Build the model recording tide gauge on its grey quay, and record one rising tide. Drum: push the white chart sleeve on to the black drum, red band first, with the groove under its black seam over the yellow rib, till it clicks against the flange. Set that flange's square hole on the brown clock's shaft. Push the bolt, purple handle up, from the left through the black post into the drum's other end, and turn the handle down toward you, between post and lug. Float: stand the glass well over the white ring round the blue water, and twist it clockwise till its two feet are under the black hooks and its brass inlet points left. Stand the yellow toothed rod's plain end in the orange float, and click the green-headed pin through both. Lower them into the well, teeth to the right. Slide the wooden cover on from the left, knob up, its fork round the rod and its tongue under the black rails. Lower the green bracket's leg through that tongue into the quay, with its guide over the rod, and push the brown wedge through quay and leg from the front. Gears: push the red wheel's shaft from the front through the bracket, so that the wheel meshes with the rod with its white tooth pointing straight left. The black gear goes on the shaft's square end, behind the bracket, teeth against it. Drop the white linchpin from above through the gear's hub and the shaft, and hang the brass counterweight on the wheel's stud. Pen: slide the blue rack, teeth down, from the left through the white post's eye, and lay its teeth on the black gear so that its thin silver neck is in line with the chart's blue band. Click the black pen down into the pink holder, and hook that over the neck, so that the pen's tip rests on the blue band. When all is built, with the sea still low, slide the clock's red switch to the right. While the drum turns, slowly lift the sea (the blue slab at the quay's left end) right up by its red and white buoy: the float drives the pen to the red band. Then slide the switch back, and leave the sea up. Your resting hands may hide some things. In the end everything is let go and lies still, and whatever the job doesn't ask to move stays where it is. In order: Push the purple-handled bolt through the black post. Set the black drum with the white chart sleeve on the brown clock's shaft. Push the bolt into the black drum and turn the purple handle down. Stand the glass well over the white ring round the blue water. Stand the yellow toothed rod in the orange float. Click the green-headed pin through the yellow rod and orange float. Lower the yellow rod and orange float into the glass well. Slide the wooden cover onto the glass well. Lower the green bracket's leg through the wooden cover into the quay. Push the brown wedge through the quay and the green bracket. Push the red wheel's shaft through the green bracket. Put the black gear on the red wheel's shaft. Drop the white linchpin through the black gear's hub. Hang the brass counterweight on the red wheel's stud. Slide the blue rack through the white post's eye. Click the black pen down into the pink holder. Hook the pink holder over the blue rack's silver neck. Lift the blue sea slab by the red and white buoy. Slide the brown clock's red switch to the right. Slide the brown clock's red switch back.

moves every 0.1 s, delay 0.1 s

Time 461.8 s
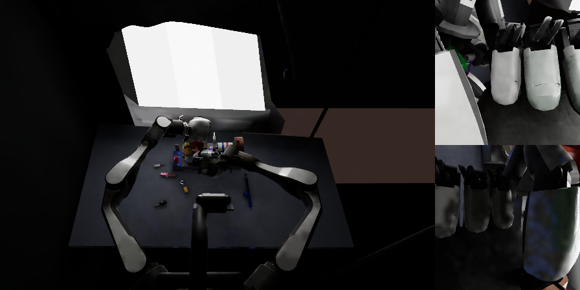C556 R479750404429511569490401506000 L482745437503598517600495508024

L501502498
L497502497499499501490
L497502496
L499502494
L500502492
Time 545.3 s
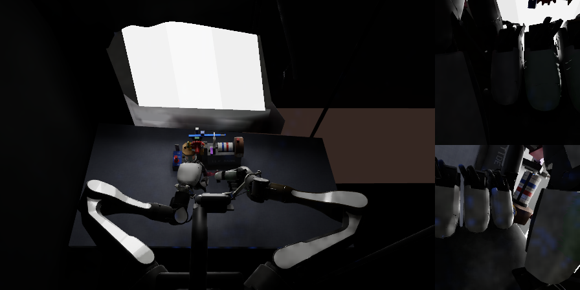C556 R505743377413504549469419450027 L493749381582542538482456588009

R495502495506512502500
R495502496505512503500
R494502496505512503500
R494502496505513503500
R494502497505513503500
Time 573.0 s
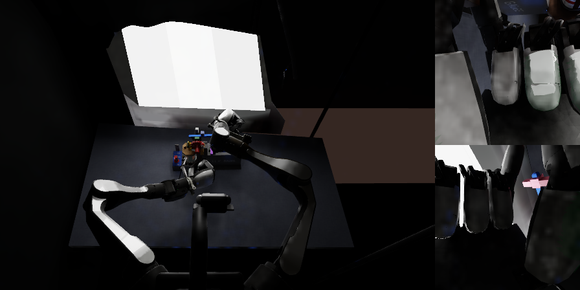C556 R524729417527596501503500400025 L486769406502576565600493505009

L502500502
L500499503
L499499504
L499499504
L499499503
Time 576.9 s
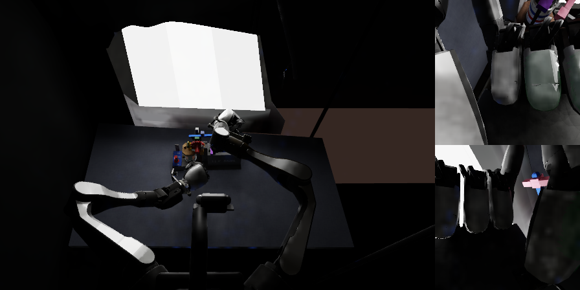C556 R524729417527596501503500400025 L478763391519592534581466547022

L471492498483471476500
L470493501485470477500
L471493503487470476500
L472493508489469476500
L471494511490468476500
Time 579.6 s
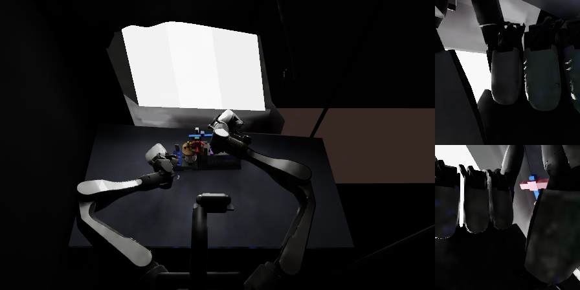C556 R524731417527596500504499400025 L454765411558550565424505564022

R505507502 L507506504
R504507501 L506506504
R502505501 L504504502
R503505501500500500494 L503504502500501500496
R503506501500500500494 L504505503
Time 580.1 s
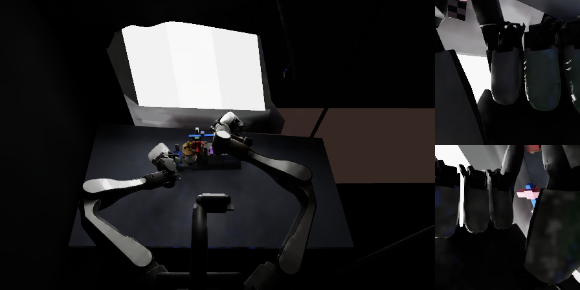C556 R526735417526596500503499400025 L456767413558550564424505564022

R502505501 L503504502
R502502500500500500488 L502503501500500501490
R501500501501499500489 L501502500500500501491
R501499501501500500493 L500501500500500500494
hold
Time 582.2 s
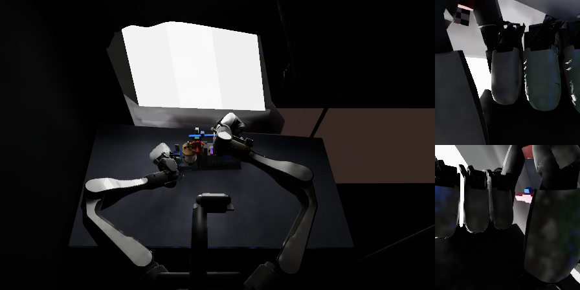C556 R527736417526597501504500400013 L457768414558550565424505565014

R510500500
R510500500
R511500500
R512501500
R511500500
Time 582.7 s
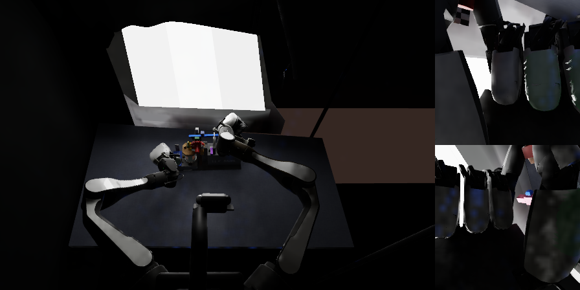C556 R529736417525597501505500400013 L457768414558550565424505565014

R508500500
R506501500
R505500500
R505500500
R505501500
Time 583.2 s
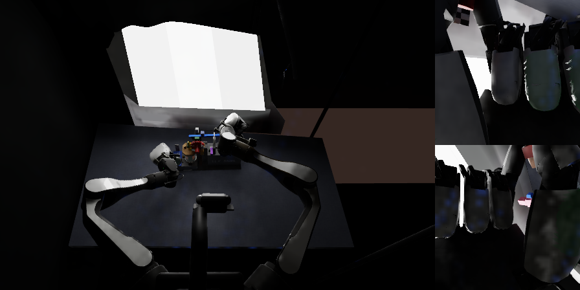C556 R530736417525597501505500400013 L457768414558550565424505565014

R505500500
R504500500
R503500500
R503500500
R503500500
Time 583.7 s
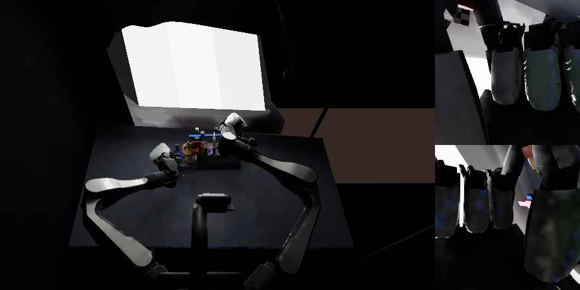C556 R530736417525597501505500400013 L457768414558550565424505565014

R503500500
R502500500
R502500500
hold
R502500500
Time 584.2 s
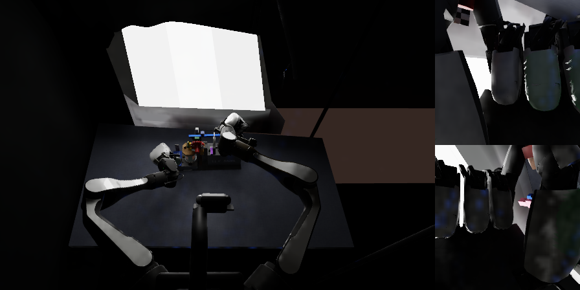C556 R530736417525597501505500400013 L457768414558550565424505565014

hold
hold
hold
hold
hold
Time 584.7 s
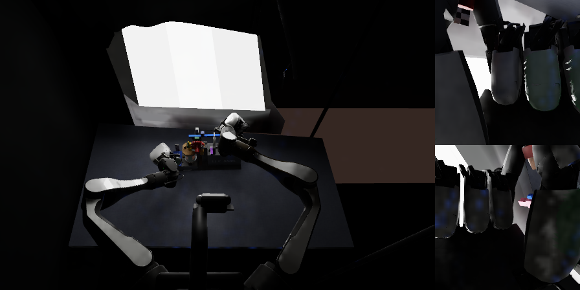C556 R530736417525597501505500400013 L457768414558550564424505565014

hold
L499498500
L497497501
L498496501
L500497501
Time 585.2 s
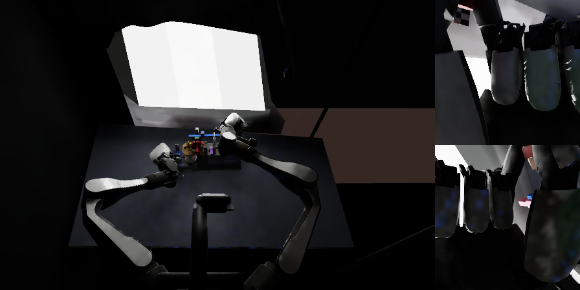C556 R530736417525597501505500400013 L457768414558550564424505565014

L500497501
L500496501
L500495501
L500495501
L500494501
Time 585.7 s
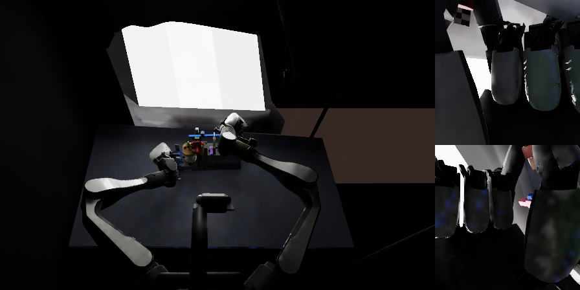C556 R530736417525597501505500400013 L457768414558551563425505565014

L500494501
L500494501
L500494501
L500493501
L500493501
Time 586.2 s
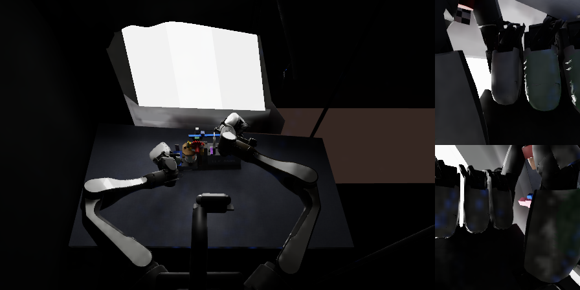C556 R530736417525597501505500400013 L457767414559551563425505566014

L500493501
L500493501
L500493501
L500493500
L500493500
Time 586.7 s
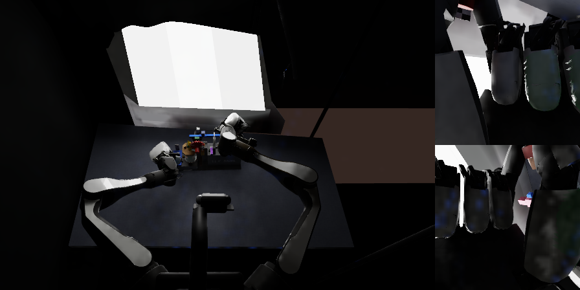C556 R530736417525597501505500400013 L457766414559551563425505566014

L500494501
L500494501
L500494501
L500493501
L500493501
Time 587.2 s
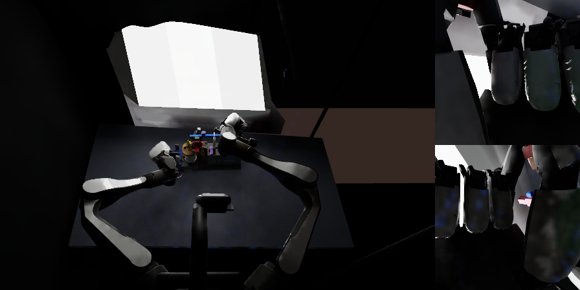C556 R530736417525597501505500400013 L457765414559551563425505566014

L500493501
L500493501
L500493501
L500493501
L500493501
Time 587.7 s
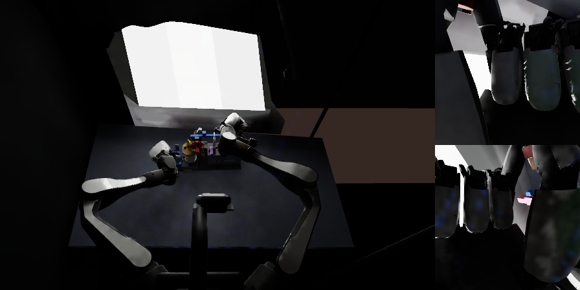C556 R530736417525597501505500400013 L457764414559551563425505566014

L500493500
L500493501
L500493501
L500493501
L500493500
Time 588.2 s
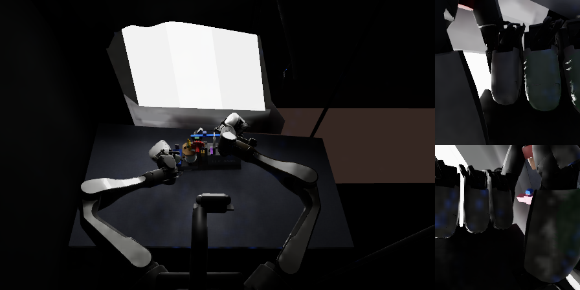C556 R530736417525597501505500400013 L457763414559551563425505566014

L500493501
L500494501
L500494501
L500493501
L500493501
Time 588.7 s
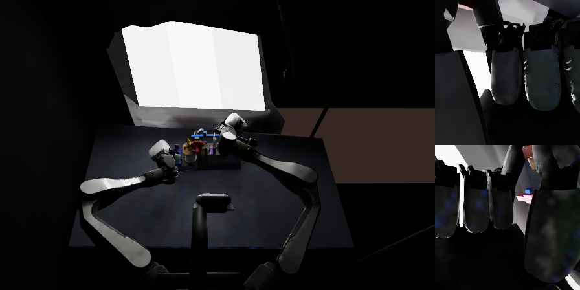C556 R530736417525597501505500400013 L457763414559551563425505566014

L500493501
L500493500
L500493500
L500493501
L500493501
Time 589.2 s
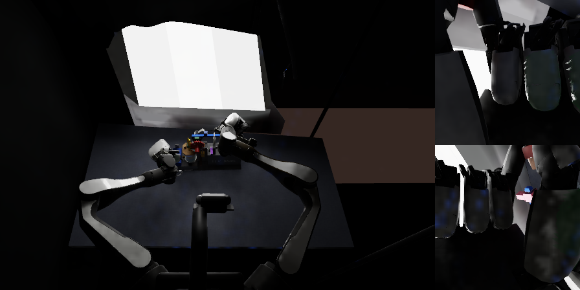C556 R530736417525597501505500400013 L457762414559551563425505566014

L500493501
L500493501
L500493501
L500493501
L500493501
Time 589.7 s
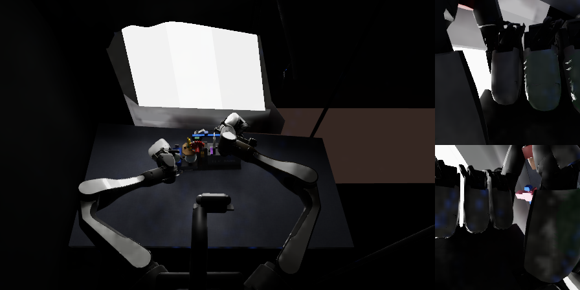C556 R530736417525597501505500400013 L457761414559551563425505566014

L500493501
L500493500
L500493500
L500494501
L500495501
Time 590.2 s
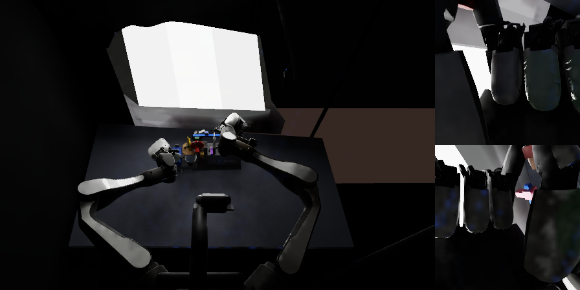C556 R530736417525597501505500400013 L457760414559551563425505566014

L500495501
L500495501
L500496501
L500497500
L500498500
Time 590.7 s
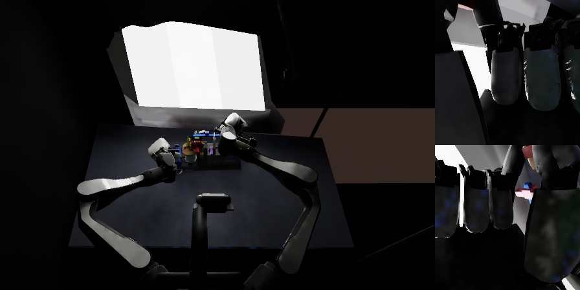C556 R530736417525597501505500400013 L457759414559551563425505566014

hold
L500498501
L500498501
L500498501
L500498501
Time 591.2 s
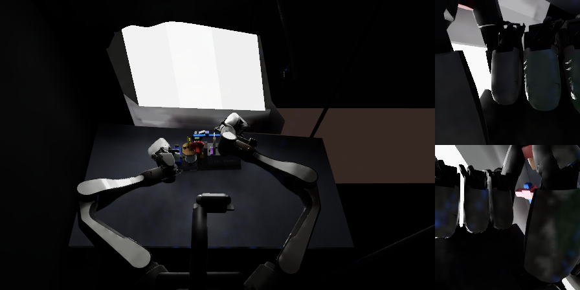C556 R530736417525597501505500400013 L457759413558551563425505565014

L500498501
hold
hold
L499498501
hold
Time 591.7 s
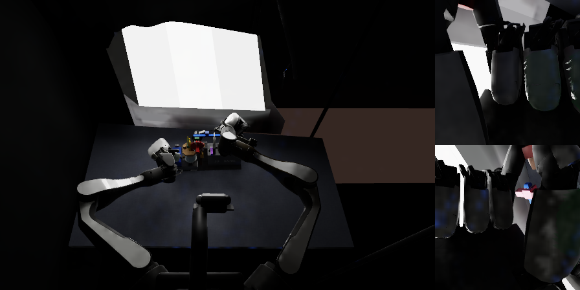C556 R530736417525597501505500400013 L457759413558551563425506565014

hold
hold
L499499501
L500499502
L500498502
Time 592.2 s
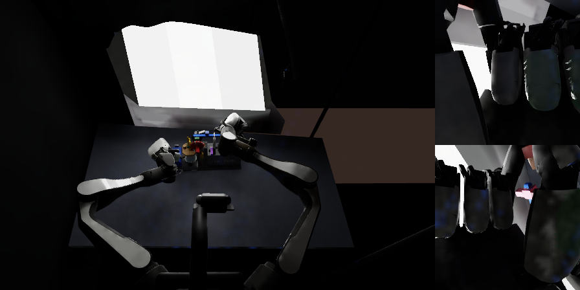C556 R530736417525597501505500400013 L457759413559551563425506565014

L499498501
L500499501
hold
hold
hold
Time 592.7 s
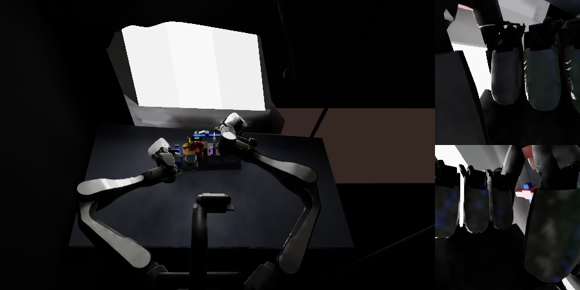C556 R530736417525597501505500400013 L457759413559551563425506565014

hold
hold
hold
hold
R496500500 L500499501500499500506
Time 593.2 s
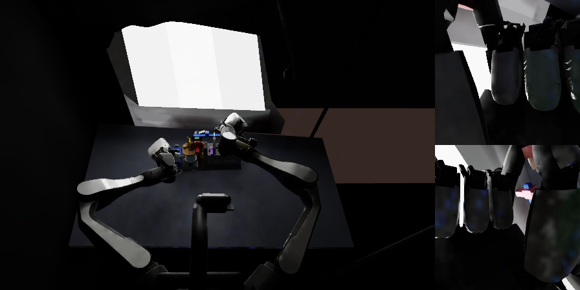C556 R530736417525597501505500400013 L457759413559551563425506565014

R493500500
R490500500 L500499501500499500509
R487499500
R485499500 L500499501500500500514
R482499500
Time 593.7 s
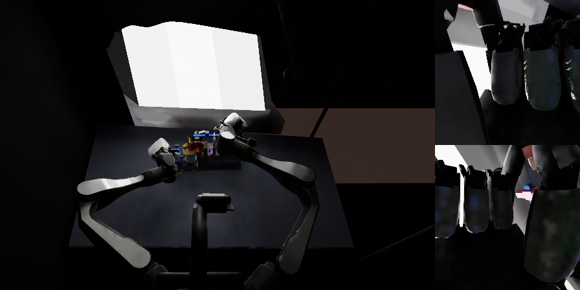C556 R530736417527596500502499400013 L457759413558551564424506565014

R483499500501497502492 L500500500500500501494
R480498500501496502492 L498508495497500501495
R478498500501496502492 L499509495497501501500
R478498500501496503492 L499507496
R481498500501495503514 L499504498499500501504
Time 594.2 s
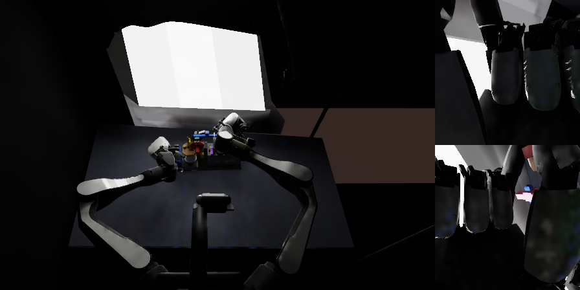C556 R530736417529596499500499400013 L457757414558549565424505565016

R484499500501495503500 L500502499
R484499500501495503513 L501501499500500500510
R482499500500494503509 L500501500500500500509
R480499500500494503507 L500501500500500500507
R479499500500494503506 L501500500500500500506
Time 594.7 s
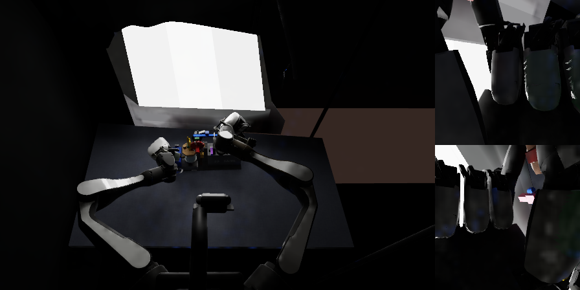C556 R531736418529596499498500400018 L457758414558550565424505564019

R478499500501493504505 L500500500500500500505
R479499500501494504500
R485499499500495502500
R489499499500497501500
R494499500
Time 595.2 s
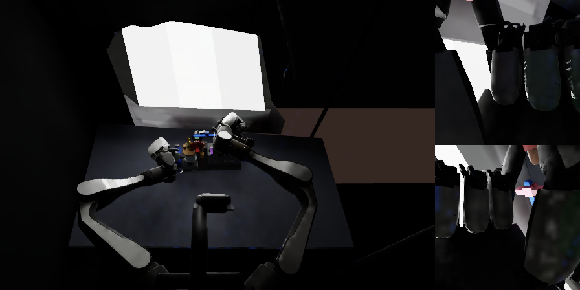C556 R528736418527596501502500400019 L457758414558550565424505564020

R497500500
hold
hold
hold
hold
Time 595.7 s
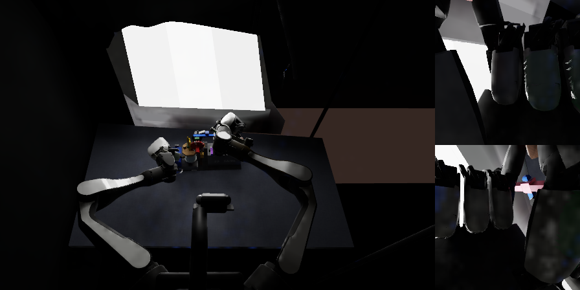C556 R527736418527596501503500400019 L457758414558550565424505564020

hold
hold
hold
hold
hold
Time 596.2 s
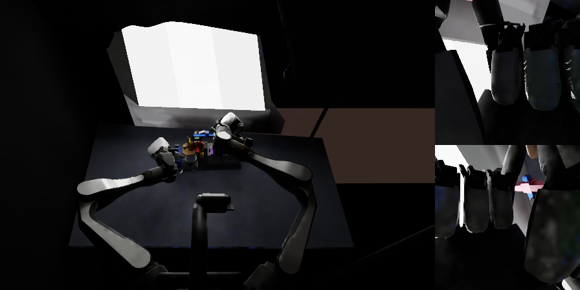C556 R527736418527596501503500400019 L457758414558550565424505564020

hold
hold
hold
hold
hold
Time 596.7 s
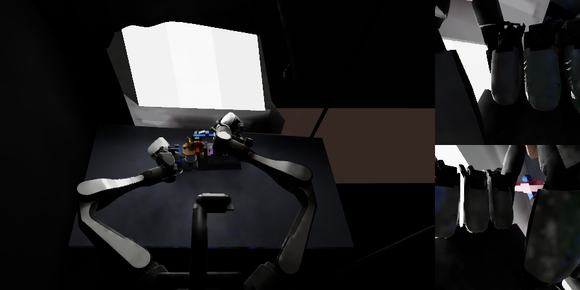C556 R527736418527596501503500400019 L457758414558550565424505564020

hold
hold
hold
hold
hold
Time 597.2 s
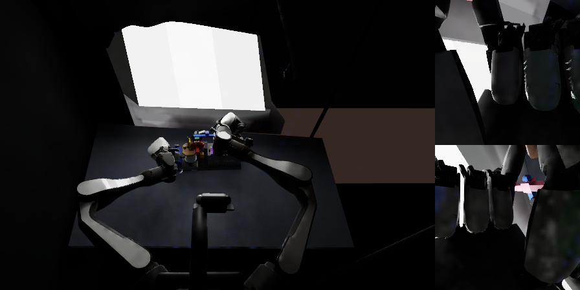C556 R527736418527596501503500400019 L457758414558550565424505564020

hold
hold
hold
hold
hold
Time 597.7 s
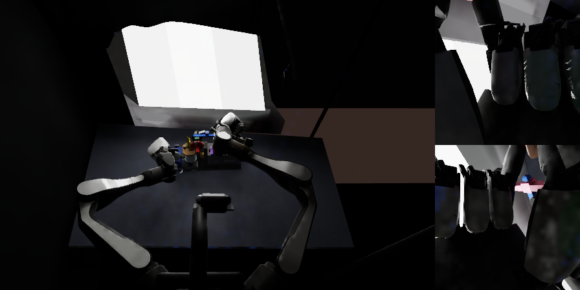C556 R527736418527596501503500400019 L457758414558550565424505564020

hold
hold
hold
hold
hold
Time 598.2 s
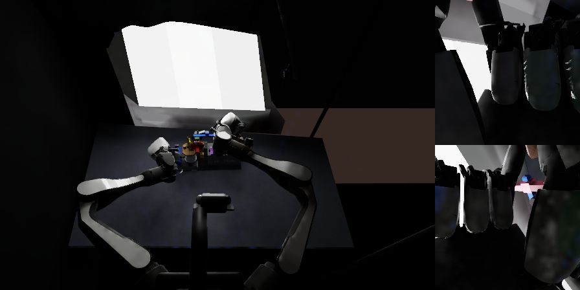C556 R527736418527596501503500400019 L457758414558550565424505564020

hold
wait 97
R503500499500500500506
R506500498500500500506
R506500498500500500505
R509501500
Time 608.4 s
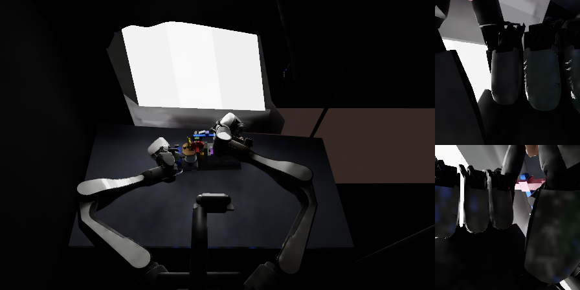C556 R527736417527596501504500400020 L457758414558550565424505564020

R510501500
R509501500
R506501500499500500488
R503501500499500500488
R501500500500500500494
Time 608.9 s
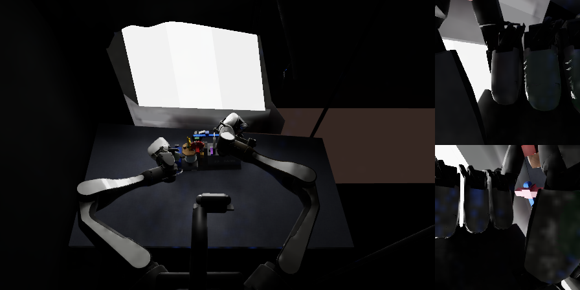C556 R530736417526596501504500400018 L457758414558550565424505564020

hold
hold
hold
hold
R500500500500501500489
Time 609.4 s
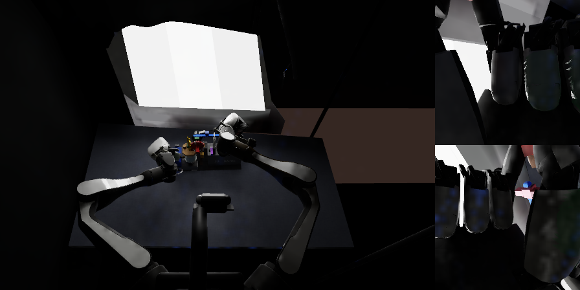C556 R529736417526596501504500400014 L457758414558550565424505564020

R501500500500501500489
R501500500500500500492
R501500500500500500492
R500500500500501500492
hold
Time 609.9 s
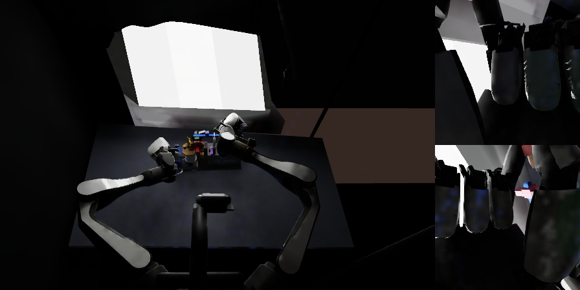C556 R530736417526596501504500400013 L457758414558550565424505564020

hold
hold
hold
R498500499
R495500499
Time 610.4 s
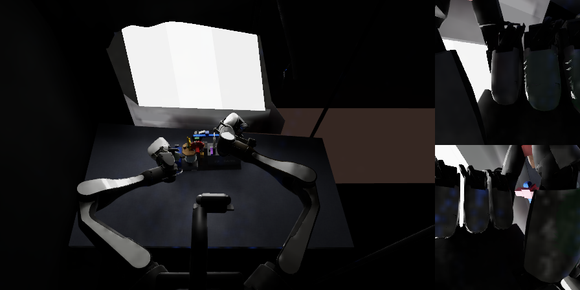C556 R530736417526596501504500400013 L457758414558550565424505564020

R493499500
R492499500
R490500499
R488500499
R488499500
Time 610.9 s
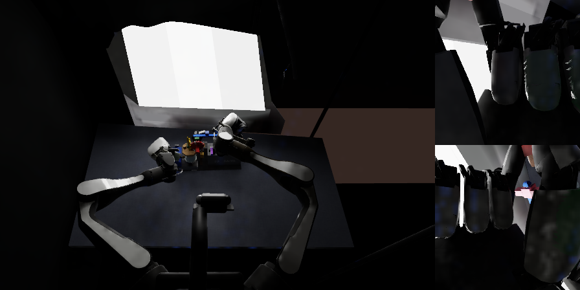C556 R529736417528596501502500400013 L457758414558550565424505564021

R488499500
R490499500
R492499500
R494499500
R494499500
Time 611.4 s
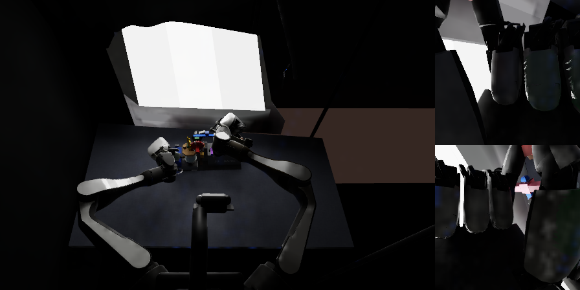C556 R527736417529596500502500400013 L457758414558550565424505564021

R495499500
R496499500
R497500500
R498500500
hold
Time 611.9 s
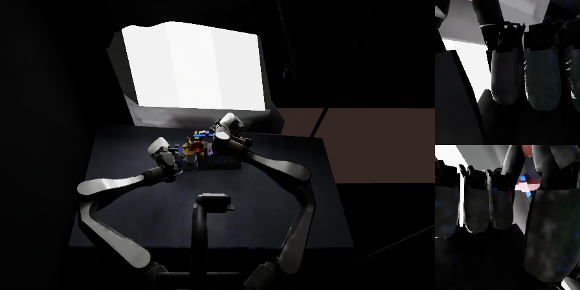C556 R526736417528596500502500400013 L457758414558550565424505564021

hold
hold
hold
hold
R501501500
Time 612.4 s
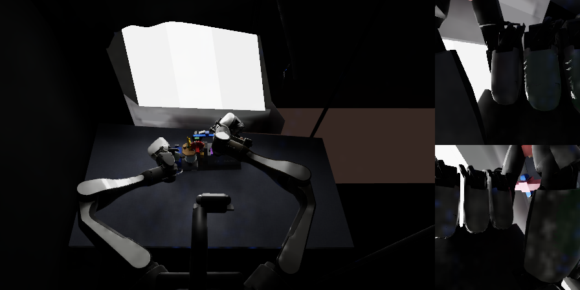C556 R526736417528596501502500400013 L457758414558550565424505564021

R504502500
R504502500500499500514
R504501500
R504501500
R504502500500501499496
R506502501500501498495
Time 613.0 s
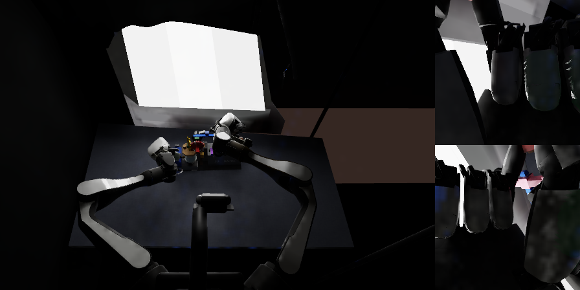C556 R525736417526597502504501400015 L457758414558550565424505564021

R507502501
R505502501
R504501501
R503501500
R503501500500500500514
R502501500500500500514
R501501500500501500509
